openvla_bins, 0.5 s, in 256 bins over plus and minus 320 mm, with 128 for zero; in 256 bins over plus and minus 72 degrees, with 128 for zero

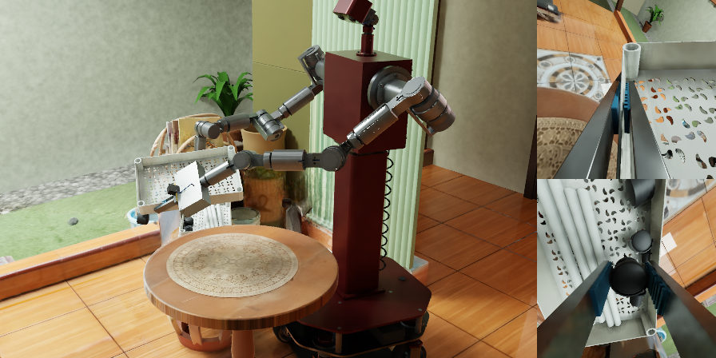R -278 98 2217, -10 97 24, -99 -9 -6, 36. L -327 86 1738, -84 46 29, -20 -76 62, 4. Camera 847, 0 -94 -34

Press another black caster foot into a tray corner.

125 127 122 141 98 129 0 128 128 128 128 128 128 0
